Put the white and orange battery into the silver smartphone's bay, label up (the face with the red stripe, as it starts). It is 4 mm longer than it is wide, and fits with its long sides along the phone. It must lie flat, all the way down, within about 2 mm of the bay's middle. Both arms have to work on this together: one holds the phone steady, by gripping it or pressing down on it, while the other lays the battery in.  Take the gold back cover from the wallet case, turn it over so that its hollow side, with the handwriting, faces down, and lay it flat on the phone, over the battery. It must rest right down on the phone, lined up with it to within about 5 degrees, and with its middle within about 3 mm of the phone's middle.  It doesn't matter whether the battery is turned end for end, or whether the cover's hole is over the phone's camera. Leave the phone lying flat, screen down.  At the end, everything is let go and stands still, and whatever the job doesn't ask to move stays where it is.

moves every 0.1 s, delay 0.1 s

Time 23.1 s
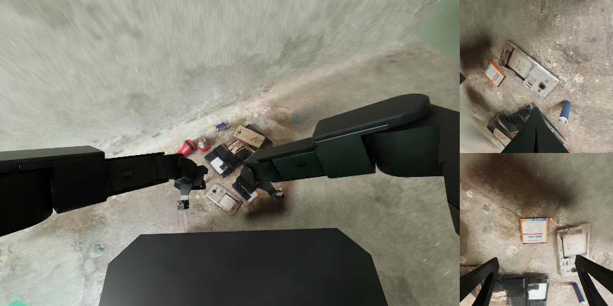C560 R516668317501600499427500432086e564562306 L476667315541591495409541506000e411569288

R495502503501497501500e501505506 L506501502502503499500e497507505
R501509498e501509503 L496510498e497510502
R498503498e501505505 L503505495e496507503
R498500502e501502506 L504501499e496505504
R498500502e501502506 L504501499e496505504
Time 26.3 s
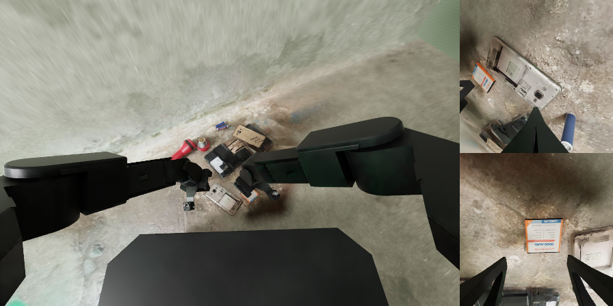C560 R515681321501600501430502429068e558571301 L478679318542591496410542509000e420575288

R495511494499502502500 L503510497
R496510498 L502510498
R494506499 L502507498
R493503498 L502504497
R494501496 L503503497
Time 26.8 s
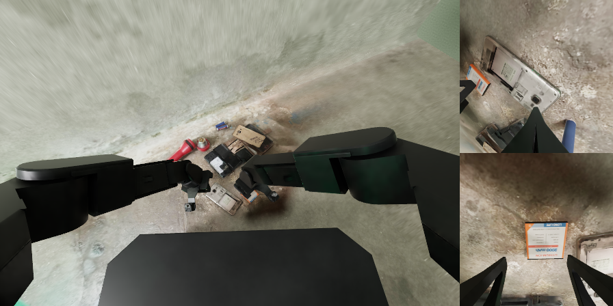C560 R516684321501600501428501430068e557574299 L478681318542591496410542509000e423576288

R494501496 L503503497
R494501496 L503503497
R494501496 L503502496
R494501496 L503502496
R494501496 L504502496
R494501496 L503502496
R494502496 L504502496
R495502496 L503502496
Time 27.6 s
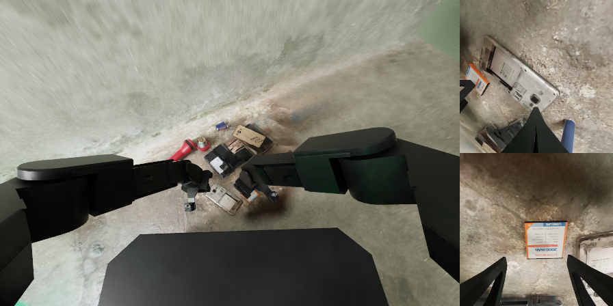C560 R515684320500600500428500430068e557574299 L478681318541591496410542509000e423576288

R496501498 L504502496
L503502496
L503502496
L504502496
L503502496
L504502496
L504502496
L504502496
L504502496
L503502496
L503502496
L502501497
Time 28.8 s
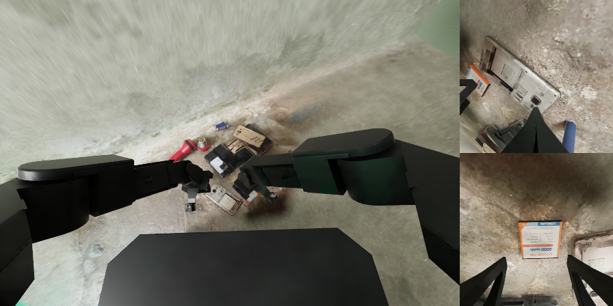C560 R514684320500600500428500430068e556574299 L478682318542591496410542509000e423577288

L502501498
L501501498
hold
R500502500 L502501499
R500504499
R501507499 L502501498
R502510497 L501501498
R503510498499501499500 L501501498
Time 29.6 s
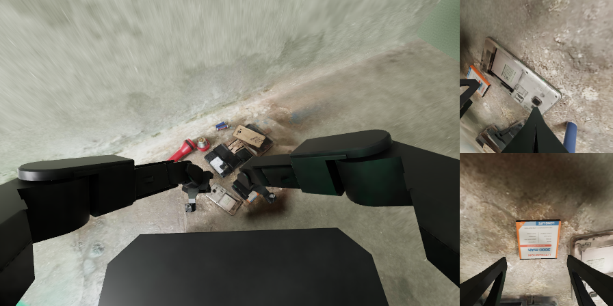C560 R513686319499600500429499430068e555575298 L479682318542591496410542509000e423577288

R503510499
R504507501 L501501498
R504506500 L501501498
R504506499
R503507499
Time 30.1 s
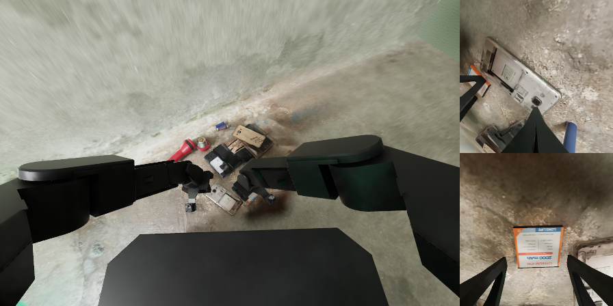C560 R514689319499600500428499430068e552577297 L479682318542591496410542509000e423577288

R502507499
R502505500
R503503500
R503502500
R503502500
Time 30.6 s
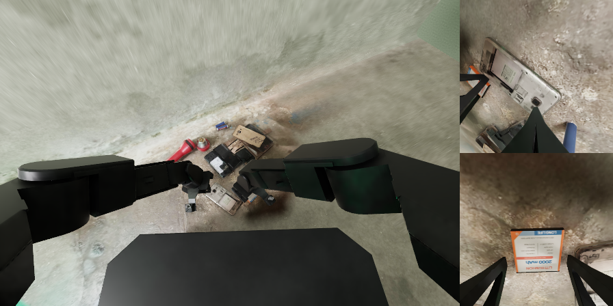C560 R513690319499600499428499430068e551578296 L479682317542591495410542510000e423577288

R503502500
R503502500
R503502500
R503502500
R503502500500501499494
R503502500500501499494
R502502499500500499488
R501502498500500500488
R500502497500500500488
R501502497500500500488
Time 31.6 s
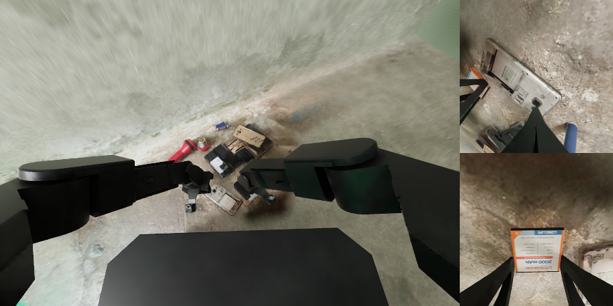C560 R514690320500600500428500431049e551578296 L479682317542591495410542510000e423577288

R500502497499499500488
R501502497499500500488
R501502497500500500494
R501502497500500500494
R501502497499500500494
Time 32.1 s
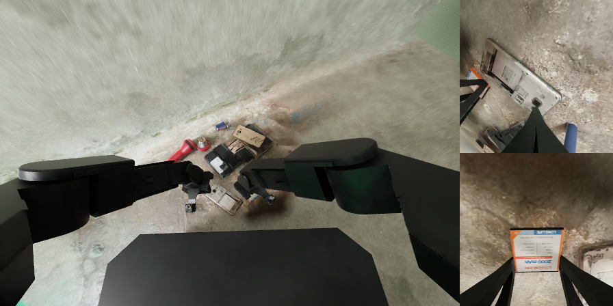C560 R514690320500600500428500431048e551578296 L479682317542591495410542510000e423577288

R501502497500500500504
R501502497
R501502497
R502502498
R502502498
R502502497
R501502497
R502502498
R502500498 L499503500
R502498498 L499505500
R501491498 L499509499
R501484499 L498511499
R497478501500498502500 L497511500
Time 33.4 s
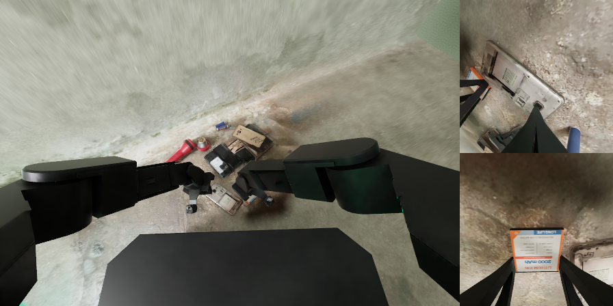C560 R512688317500600500428500431048e552577297 L480684316542590495410543510000e425578287

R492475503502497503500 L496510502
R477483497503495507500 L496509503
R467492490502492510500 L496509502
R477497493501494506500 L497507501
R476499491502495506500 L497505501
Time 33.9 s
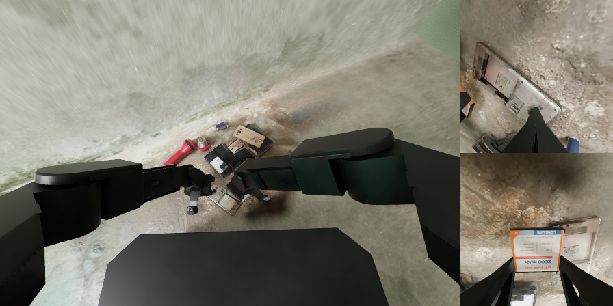C560 R505682317491600502432496426048e555574299 L479687316542591495410542510000e427580287

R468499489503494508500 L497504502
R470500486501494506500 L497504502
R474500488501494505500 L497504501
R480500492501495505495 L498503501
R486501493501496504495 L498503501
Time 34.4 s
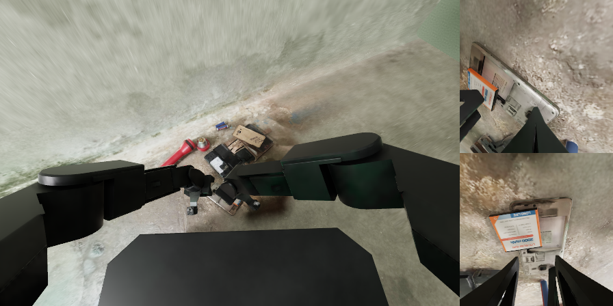C560 R492681312479598504440491421039e552576298 L479688316542591495410542510000e428580287

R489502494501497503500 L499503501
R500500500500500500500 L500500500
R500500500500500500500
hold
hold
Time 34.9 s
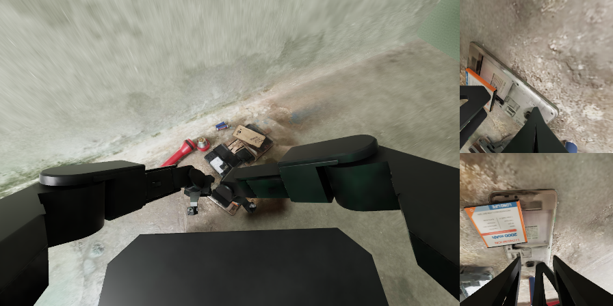C560 R490681311477597504441490420035e550577297 L479688316541591495410542510000e429580287

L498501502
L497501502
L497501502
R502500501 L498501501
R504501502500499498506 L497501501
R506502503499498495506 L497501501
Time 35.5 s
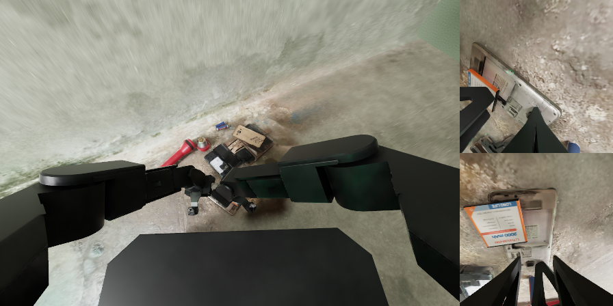C560 R490681311477597504442489420037e550576297 L480688316542591495410542510000e429580287

R512504505499497491514 L497501502
R514504510500496489512 L498501502
R512503512500495489518 L497501502
R511502512501496490512 L497501501
R510502511501496492506e493500500 L498501501
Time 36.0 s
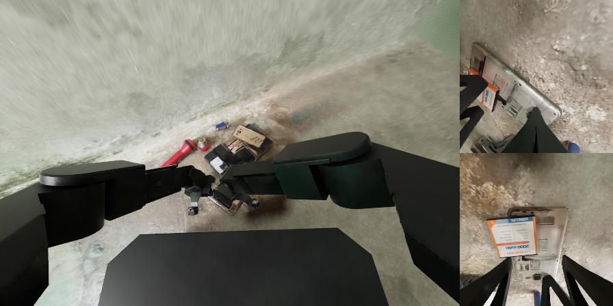C560 R495683312492600499444495417061e547576298 L480688316542591495410542510000e429580287

R507501507501497495500e499502498 L497501501
R504502506501501497505 L497501501
R505505501500500497505 L497501501
R504506501 L497501501
R503506501 L497501501
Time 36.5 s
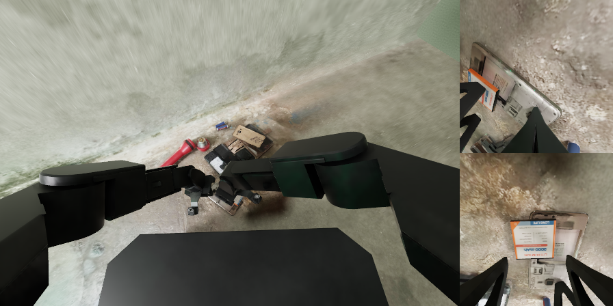C560 R498684315498600500446499416065e545576298 L480688316542591495410542510000e429580287

R503507500 L498501501
R502506499
R501504499 L499501501
R499502499
R498502498 L498501501
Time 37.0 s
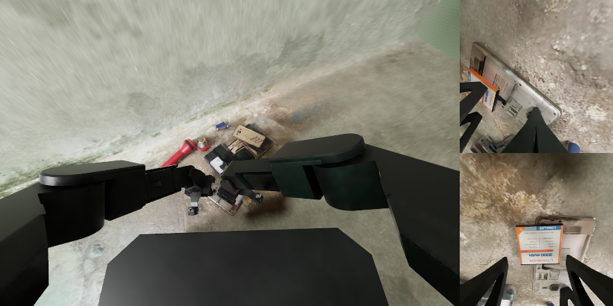C560 R499685316499600500446500416065e545576297 L480688316542591495410542510000e429580287

R498502498 L498501501
R498502498
R498502498
R499502498
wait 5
R501503499
R501503500
R500505499
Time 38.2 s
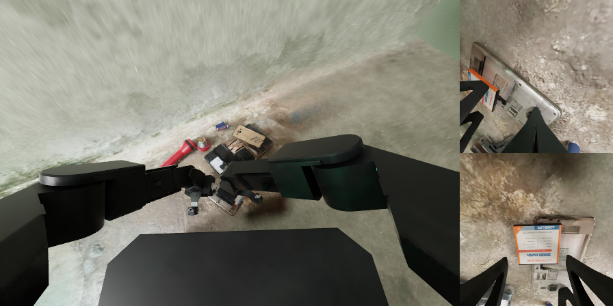C560 R499685315499600500446500416065e544576297 L480688316542591495410542510000e429580287

R499506499
R500507499
R501506500
R502506501
R501505501
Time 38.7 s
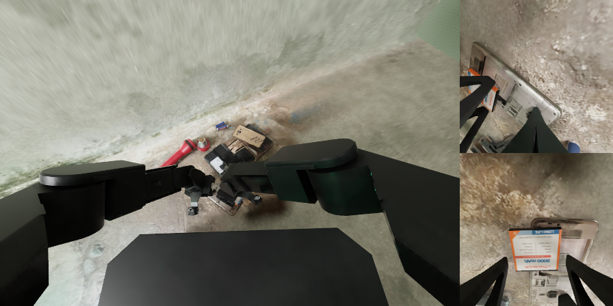C560 R499688315499600500447500415065e542578296 L480688316542591495410542510000e429580287

R500503500
hold
hold
hold
R500501500500499499494
R501501500500499499494
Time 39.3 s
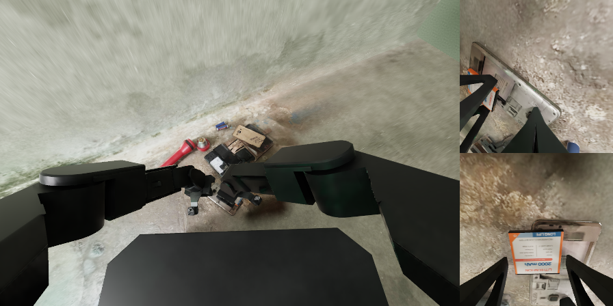C560 R499689315499600500447500415064e541578295 L480688316542591495410542510000e429580287

R500501500500500500488
R500501500500500500488
R500501500499500500488
R500501500499500500488
R500501500500500500494
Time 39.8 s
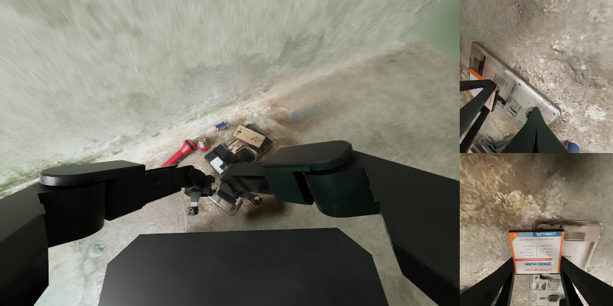C560 R499689315500600500447500415048e541578295 L480688316542591495410542510000e429580287

R501501500500501500488
R500500500500500500494
R500501499500500500494
R500501499500500500494
R500500499500500500504
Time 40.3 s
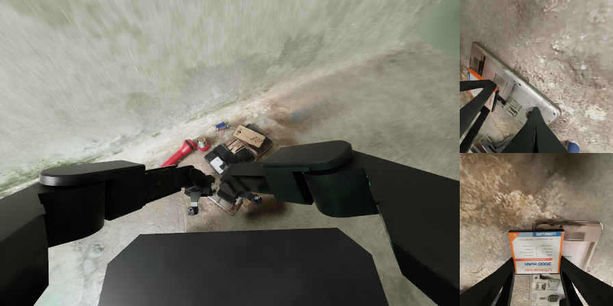C560 R499689315500600500447500415048e541578295 L480688316542591495410542510000e429580287

hold
hold
R502501501
R502501501
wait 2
R500499499
R501497500 L499500501
R500494500 L498500501
R499492500 L497500501
R498488502 L496500501
R496486503 L494500502
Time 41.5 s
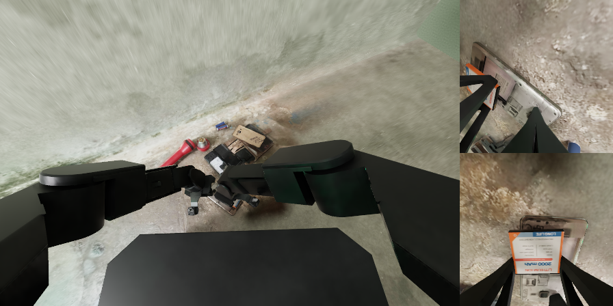C560 R497687313500600500447500415048e542578295 L480688316542591495410542510000e429580287

R489487500502502506500 L494500502
R484490497503503511500e521504499 L493501502
R488493495503504513500e525508496 L492502503
R490497493502506514500 L492502502
R492499490501504511500 L493503502
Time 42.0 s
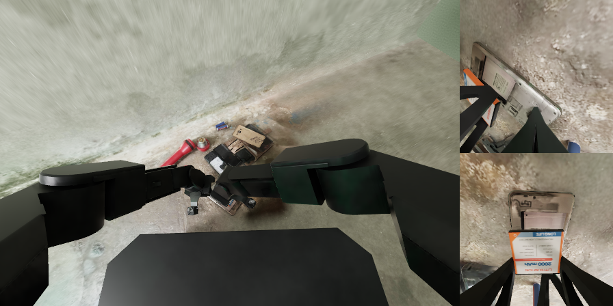C560 R490683312485599507445497417048e548578296 L479688317542590495410543510000e429580287

R493500494501504509500 L496502501
R495500497502503509500 L496503501
R502502499501503506500 L498503500
R509504500 L498504500
R510504503 L498504501
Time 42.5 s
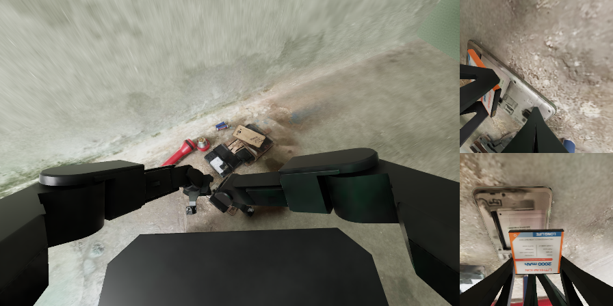C560 R488683309474596509443492418048e552581294 L478688317543590496410543510000e429580287

R509504505 L498505500
R509503504 L498504500
R509503505 L498504499
R508502505 L498504499
R507502505 L498504499
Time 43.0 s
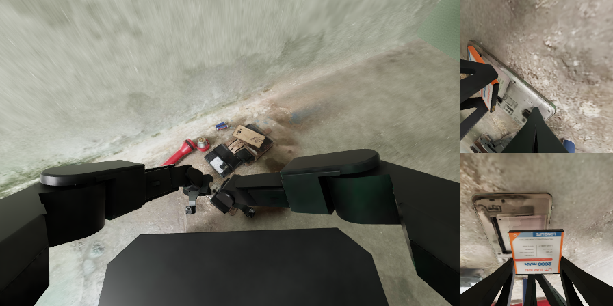C560 R488684309473596509443492418048e553581293 L478688317543590495410543511000e429580287

R507501504 L498504499
R507501504 L498504499
R506501504 L498504499
R506501504 L498504499
R506501504 L498504499
R506501504 L498504499
R506501504 L498504499
R505501503 L498504499
R503501502 L498504499
L498504499
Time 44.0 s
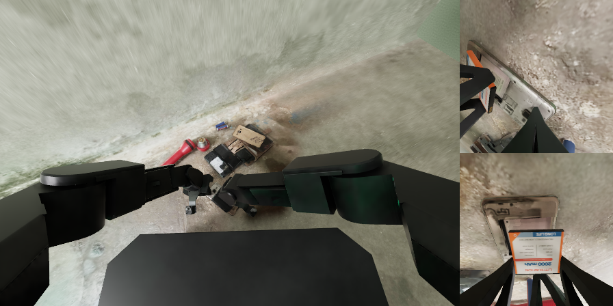C560 R490684310473596509442492419048e554581293 L478688317543590495410543511000e429580287

L498504499
L498504499
R501502500 L498504499
R501503501 L498504499
R501504501 L498504499
R501504501 L498504499
R499503500 L498504499
R497503500 L498504499
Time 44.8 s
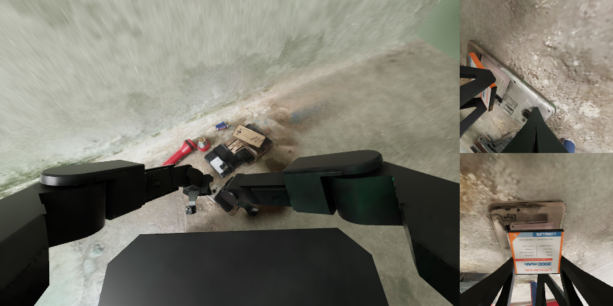C560 R491685311473596510442492419048e554581293 L478688317543590495410543511000e429580287

R497503500 L498504499
R497504500 L498504499
R496502500 L498504499
R496501500 L498504499
R495500500 L498504499
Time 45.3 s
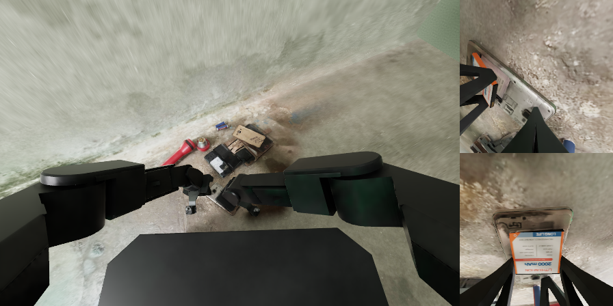C560 R492687311473596509442492419048e554582293 L478688317543590495410543511000e429580287

R495500500 L498504499
R495500500 L498504499
R495500500 L498504499
R495500500 L498504499
R495500500 L498504499
R495500500 L498504499
R495500500501500500515 L498504499
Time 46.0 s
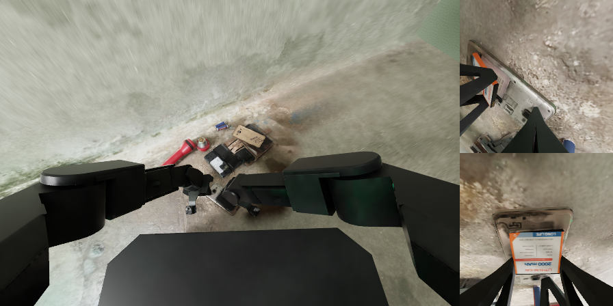C560 R492687311474596509442492419048e553582292 L478688317543590495410543511000e429580287

R495499500501500500515 L498504499
R495499498500500500510 L498504499
R494499498 L498504499
R493499497 L498504499
R493499497 L498504499
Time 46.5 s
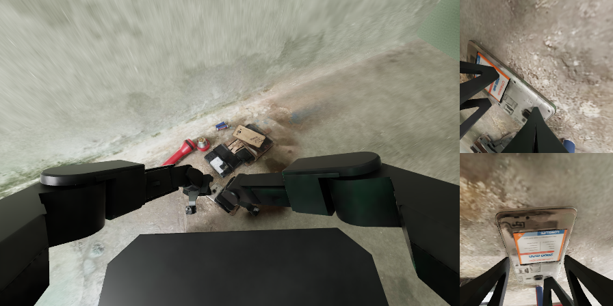C560 R493687312475596511440493420061e553582292 L478688317543590495410543511000e429580287

R493499497 L498504499
R493499497 L498504499
R494499497 L498504499
R495499497 L498504499
R497500498 L498504499
R498500498 L498504499
R497500498 L498504499
R497500498 L498504499
R497500498 L498504499
R498500498 L498504499
R498500498 L498504499
R498500498 L498504499
R498500498 L498504499
R498500498 L498504499
L498504499
L498504499
R499498499 L498503499
R499495500 L498502499
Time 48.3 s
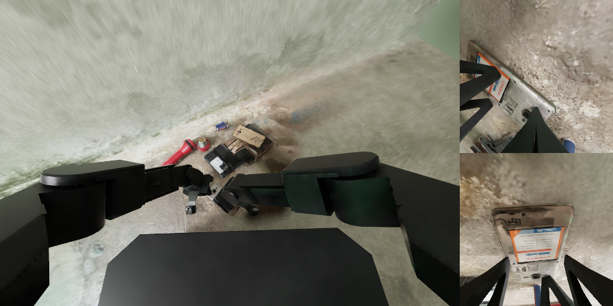C560 R492687311475596511440493420061e554581293 L478688317543590495410543511000e429580287

R499480500 L498500499
R502467502 L499499499
R503466507 L499498499
R510473511500505502500 L498493500
R513479508498511501500 L498489499
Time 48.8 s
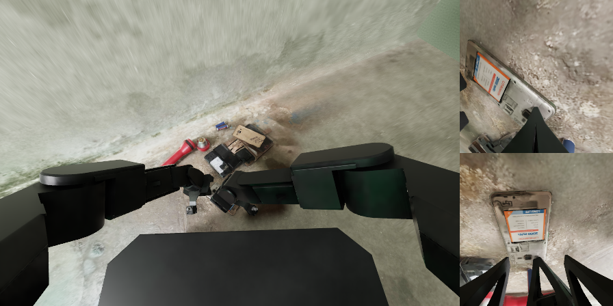C560 R491676310475596510439493421061e559579295 L478688316541591495409541509000e427579287

R515485506496516502506 L498483501
R514490508496518502506 L500478504
R515496506496519501507 L502476504
R516500501495519501505 L503477502
R518501501495519501506 L503478502500500497514
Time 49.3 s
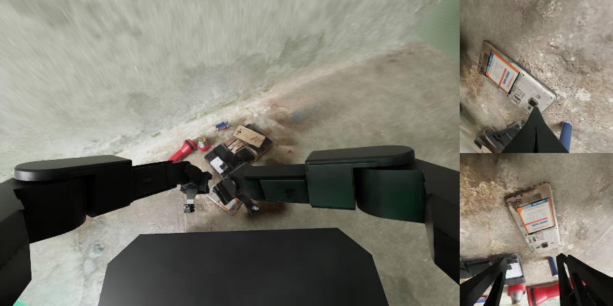C560 R496672312477597511418487444069e566579294 L477680317540591495409541510000e420575288

R519499505495519501500 L501478504500500497505
R519499506495519502506 L499480506502500496505
R518499506496520501500 L499481507503501493500
R520501505496520501506 L498484506503500492507
R517500504495519502500 L497484509503499493507
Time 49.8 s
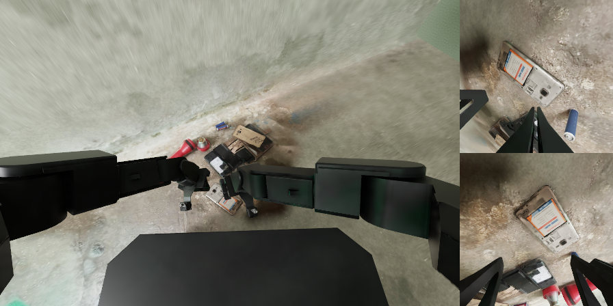C560 R502671314479597510405482475077e571583289 L477672317547588496413547513005e414572287

R520500505495520501505 L497484508502499493508
R520500507496519500500 L498483509502500493505
R519500506496519501506 L497483510503500493506
R519500505496520501505 L497483512504499493505
R521500505495520500506 L496483511503499493507
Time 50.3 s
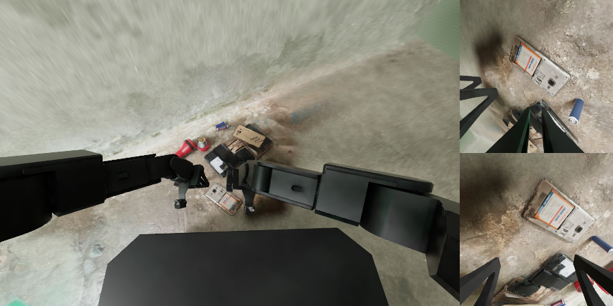C560 R508671316481598509402481510085e574587284 L476667318556583498419556516015e409570286

R520500505495519501500e510504492 L497483510503499493505
R520500507497520501500 L497483511503499493507
R523501508497520499500 L496483510503499492505
R522502504496520500500 L496483511503499493507
R519501505497520500500 L493485510503499494505
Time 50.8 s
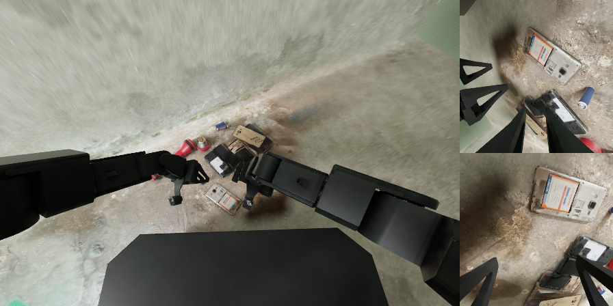C560 R515670318484598508412482543088e576590278 L476660320566575500426565520025e405568284

R518501505496520500500 L494484510503499493507
R516501504496520501500 L494485511503499493505
R512501505497520501500 L494486511503499494507
R511501503497520501500 L492487511503498494505
R512502502496520501500 L492486510502498494507
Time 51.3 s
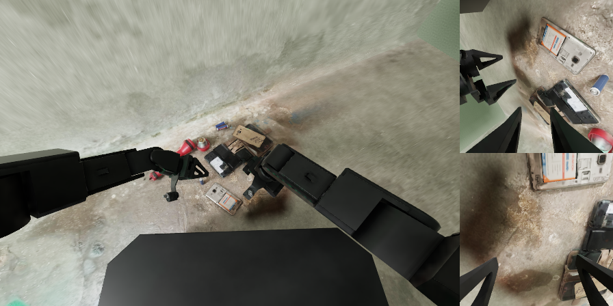C560 R523670321487599509431485571088e575595271 L476653322575566502436572525034e403567283

R513502502496520501500 L491487510502498494505
R513502503496521501500 L492487510503499494507
R512501503496521502500 L492488510503499494505
R511502502496520502500e491508489 L491488509502498494507
R513502502497520501500 L491489509502498494505
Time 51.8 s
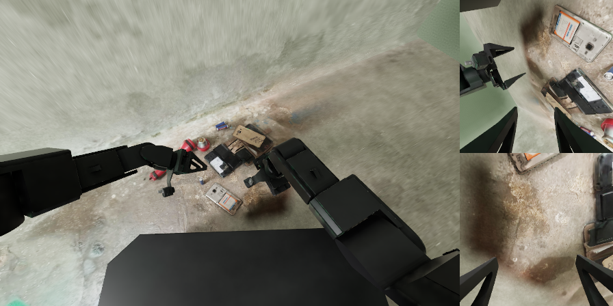C560 R529669323489599508461489591088e570600264 L475646325582557504445578529044e401566282

R516502502496520500500 L491489508502499494507
R512503501496520501500 L491490508502498495505
R511503502496520501500 L491489508502498494507
R513502501496520501500 L491489507502499494505
R514503501497520501500 L491491508502499495507
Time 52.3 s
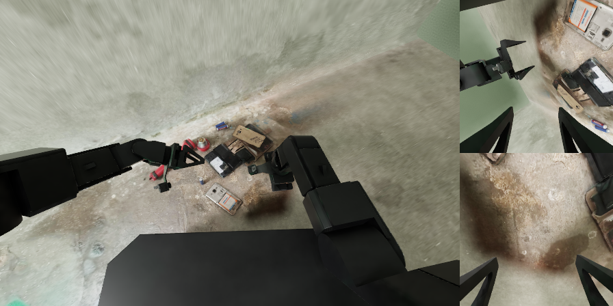C560 R536669326492599506494494600088e562603259 L474640327588547504455583533053e400566281

R514503501497520501500 L492489508502498494505
R513503501497520500500e485503496 L492489508502498494507
R513501503498520500500e486502498 L493489507502499494505
R513501504499520501500 L492490508502499494507
R513500506499520500500 L494489508502499493505
